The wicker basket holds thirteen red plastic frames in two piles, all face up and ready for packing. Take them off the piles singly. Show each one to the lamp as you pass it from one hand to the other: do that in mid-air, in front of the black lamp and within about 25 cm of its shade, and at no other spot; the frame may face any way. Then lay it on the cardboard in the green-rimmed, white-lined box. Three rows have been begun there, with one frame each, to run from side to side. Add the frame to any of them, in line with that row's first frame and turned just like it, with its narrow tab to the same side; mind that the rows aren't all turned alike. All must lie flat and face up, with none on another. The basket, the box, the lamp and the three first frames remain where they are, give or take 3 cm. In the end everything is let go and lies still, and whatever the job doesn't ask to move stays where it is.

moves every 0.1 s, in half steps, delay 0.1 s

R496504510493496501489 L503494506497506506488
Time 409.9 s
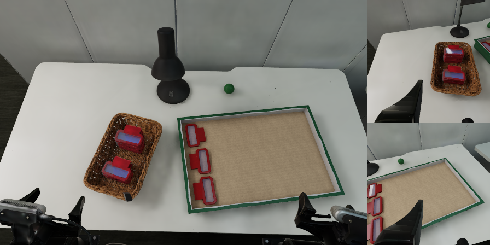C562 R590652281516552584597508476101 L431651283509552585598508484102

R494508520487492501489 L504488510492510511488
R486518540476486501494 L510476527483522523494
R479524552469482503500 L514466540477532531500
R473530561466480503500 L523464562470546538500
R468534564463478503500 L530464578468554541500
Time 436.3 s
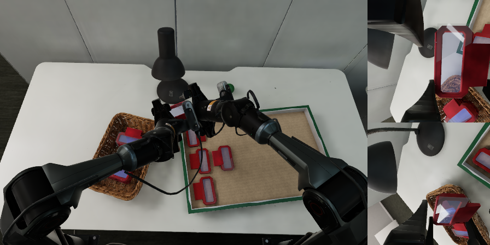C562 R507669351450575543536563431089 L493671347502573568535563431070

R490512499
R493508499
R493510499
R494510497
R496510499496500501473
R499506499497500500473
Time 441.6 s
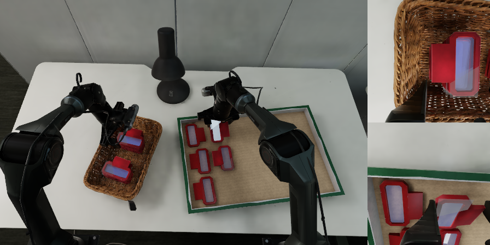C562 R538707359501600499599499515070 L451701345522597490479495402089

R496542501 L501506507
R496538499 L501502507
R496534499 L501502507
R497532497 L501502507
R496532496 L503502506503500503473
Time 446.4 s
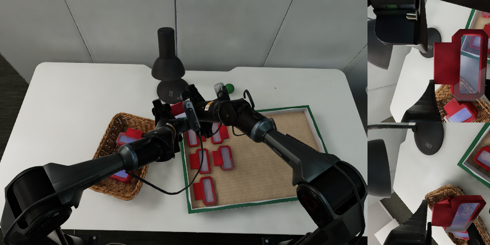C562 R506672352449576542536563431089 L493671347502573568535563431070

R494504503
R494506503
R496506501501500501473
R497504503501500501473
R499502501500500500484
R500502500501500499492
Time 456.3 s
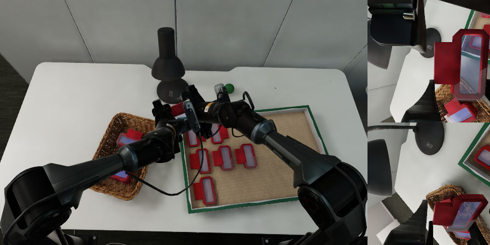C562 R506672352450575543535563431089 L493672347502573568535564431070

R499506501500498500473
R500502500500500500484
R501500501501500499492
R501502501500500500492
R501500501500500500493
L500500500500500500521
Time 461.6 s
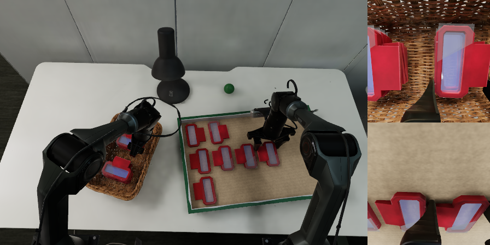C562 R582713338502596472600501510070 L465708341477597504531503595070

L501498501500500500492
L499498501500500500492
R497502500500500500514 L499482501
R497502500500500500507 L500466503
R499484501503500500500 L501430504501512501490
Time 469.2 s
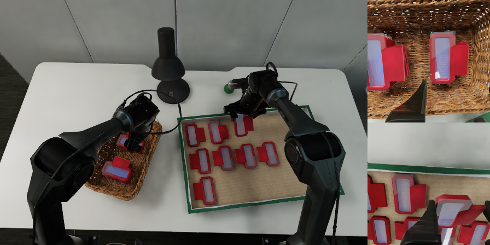C562 R559698361499600502599501515070 L466698342479597508534499594089

R507498499 L494514494496494501500
R506498500 L494514494496494501500
R503500500 L494510494
L496506496
L497504497
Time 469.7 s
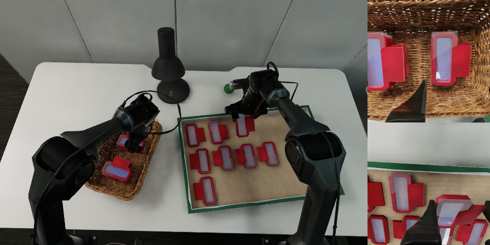C562 R560698361499600502599500515070 L466700341479597507532500595089

L497502497
hold
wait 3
R499520501496500499490 L501520499
R499540504493500499490 L503540497
R499568504487500499490 L503554497497502500500
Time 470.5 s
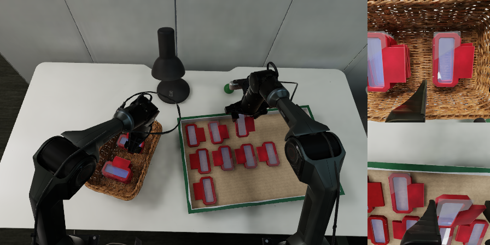C562 R560700362500600500599500515070 L465702340478597505531503595089

R499588504484500499490 L507556499
R499578504487500499490 L506536503
R497560506494500500490 L506518506
R497536503 L506504508
R497528500 L506500508
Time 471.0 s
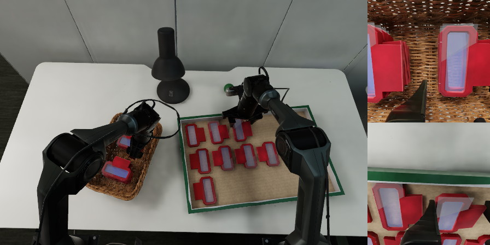C562 R560711362501600494599500515070 L465709339478597503531504595089

R499524499 L504500507
R499524499 L504500507
R499522499 L504500507504502499473
R499522499 L501500504503502500473
R499520499 L500500503501502501485
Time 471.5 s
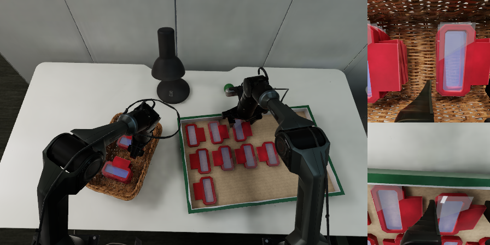C562 R560712362501600494599500515070 L466710340479598504531503595074

R500516497 L499500501501500501492
R500514497 L499500501500500500492
R500514497 L500500500500500500492
R500514497497500500514 L500482500
R500514497497500500511 L501464501
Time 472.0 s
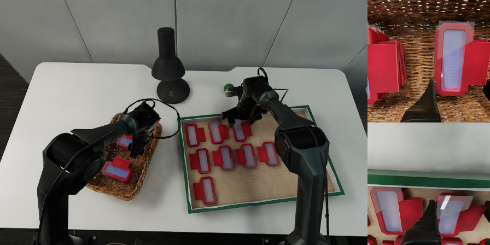C562 R560713362501600493599500515073 L466710340478598505531502595070

R499490499501500501507 L500426503501508501490
R497462500504500501500 L503390506501516501490
R487426501513506504500 L513396513506552508490
R479390501518510507500 L523416517509586514490
R429374500528536523510 L531440520510610521490
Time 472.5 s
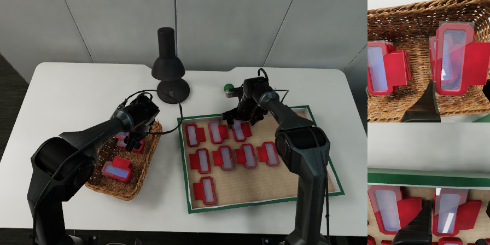C562 R561708362500600496599500513080 L466695342477597512551502586070

R381374495534558537510 L535450524511618525490
R343382482531576551506 L541452524513618530490
R330382475527584561500 L547450524513618533490
R339376464520590571500 L551448520513618535490
R347370455513590578500 L554446517514618537490
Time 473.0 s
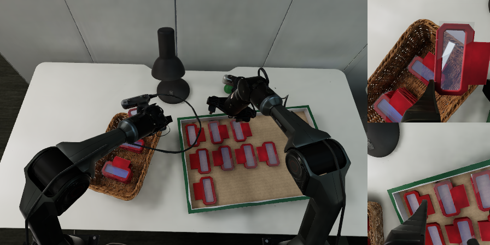C562 R534688359477595521590529467090 L473688346477590536596516523070

R370374449504584578500 L558444513516616541490
R387380446499574578500 L564444510518616544490
R419404456496556561500 L566442504518614547490
R443424466496540547500 L571442500520612548490
R467448479499522527500 L566444496521600544490
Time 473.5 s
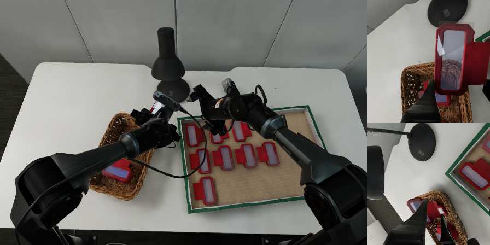C562 R514670350454580539544559432090 L484679348489581558575545452070

R484466487501510516500 L561448493521590541490
R489474492503502508500 L548458491518566530490
R493476493503500506500 L538466493514548523490
R492474494 L524474496509528511490
R492476494 L514480497506514503490
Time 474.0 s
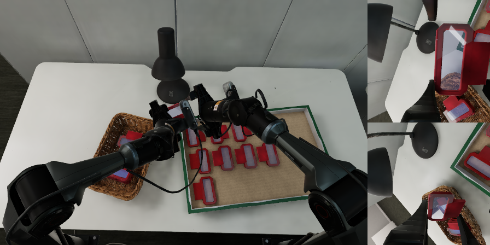C562 R513668349452578541538560430090 L491674347499574567538562431070

R494480494 L508482497504506499490
R496486496 L508484497
R497492497 L508484497
L507484499
L506488500
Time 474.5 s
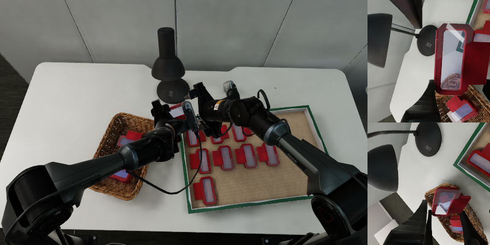C562 R512665349451576542537562431090 L492673347501574568535563431070

L506492500
L504496499
L503496500
hold
hold
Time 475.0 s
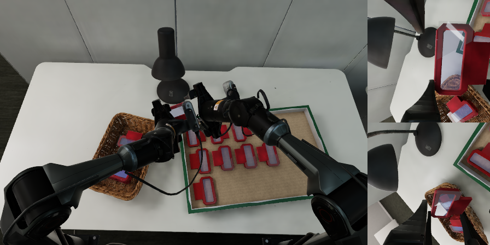C562 R511665349450576542537562431090 L493672347502573568535564431070

hold
R487514507
R475526511500500503500
R466536517500500506500
R463544520
R475532517
R486518511
R496506510
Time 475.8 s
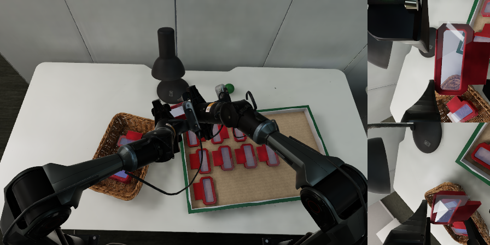C562 R506671350449576541535562430090 L493672347502573568535564431070

R497504508
R497504508
R497504508
R499504507503500500472
R499504504501502501472
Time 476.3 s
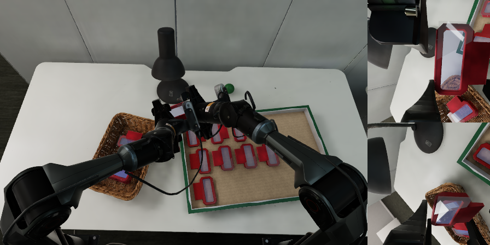C562 R506672351449575542535563431079 L493672347502573568535564431070

R499502501500502500484
R500502500500500500493
R500502500500502500493
R500502500500502500493
L500500500500500500521
L500500497500500500521
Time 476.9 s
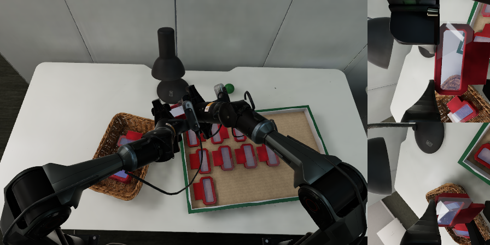C562 R506672351448575542535563431070 L493672347502573568535564431076

L500486486500500500514
R503502497 L500472472
R518508507501492490490 L462490465489502514500
R533512515504484482490 L422514465476504530500
R564520532508470466490 L377558468456512544500
